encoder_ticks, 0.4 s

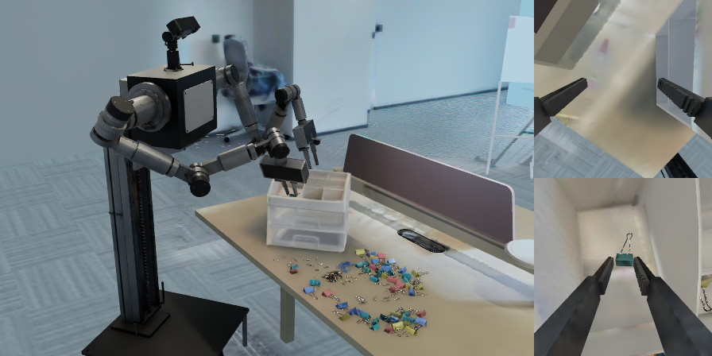R joints 142 -122 -101 -51 16 90 -52, 375 151 176, 5 53 -85, 100 -8 1, 27. L joints -108 -85 106 -134 -10 133 -23, 391 391 206, 29 -3 -96, 1 -100 4, 92. Camera 944 -1678 932, -32 88 -34, 94 34 0
3666,656,897,1466,2227,3068,1458,27,814,1079,3251,527,1939,3559,1781,92

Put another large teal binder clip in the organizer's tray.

3704,646,910,1447,2231,3116,1478,26,814,1079,3251,527,1939,3559,1781,92
